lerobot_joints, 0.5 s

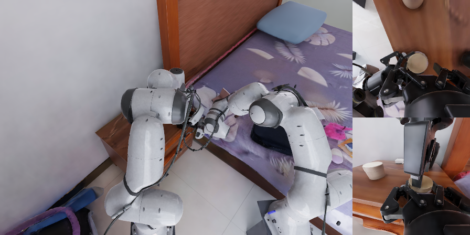R joints 17 54 13 -102 145 129 4, 620 153 6, 56 80 -21, 82 -57 0, 76. L joints -12 36 -2 -105 2 141 46, 626 155 27, 0 0 -100, 88 47 0, 88. Camera -208 215 1053, 62 -5 -79, -7 -100 0
{"right_j1.pos": 17.4, "right_j2.pos": 53.7, "right_j3.pos": 13.0, "right_j4.pos": -101.5, "right_j5.pos": 145.4, "right_j6.pos": 129.0, "right_j7.pos": 4.3, "right_grip.pos": 86, "left_j1.pos": -12.3, "left_j2.pos": 35.6, "left_j3.pos": -1.6, "left_j4.pos": -105.4, "left_j5.pos": 1.9, "left_j6.pos": 140.9, "left_j7.pos": 45.8, "left_grip.pos": 100}

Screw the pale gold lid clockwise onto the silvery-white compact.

{"right_j1.pos": 17.4, "right_j2.pos": 53.7, "right_j3.pos": 13.0, "right_j4.pos": -101.5, "right_j5.pos": 145.4, "right_j6.pos": 129.0, "right_j7.pos": 4.3, "right_grip.pos": 41, "left_j1.pos": -17.5, "left_j2.pos": 35.1, "left_j3.pos": 4.0, "left_j4.pos": -106.6, "left_j5.pos": -4.0, "left_j6.pos": 141.4, "left_j7.pos": 17.0, "left_grip.pos": 100}
